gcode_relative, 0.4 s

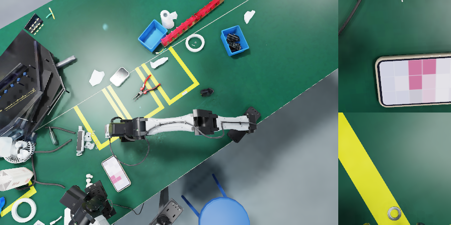R 435 127 41, 34 34 -88, 71 -70 0, 27. L 281 365 153, 3 9 -100, 95 -33 0, 97. Camera 240 18 1025, 9 -12 -99, -75 -66 1

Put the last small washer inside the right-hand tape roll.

T1 G91 G1 X2.1 Y2.3 Z-15.0 A-0.4 B0.6 C-0.2 S26.0
T2 G91 G1 X0.0 Y0.0 Z0.0 A0.0 B0.0 C0.0 S96.7
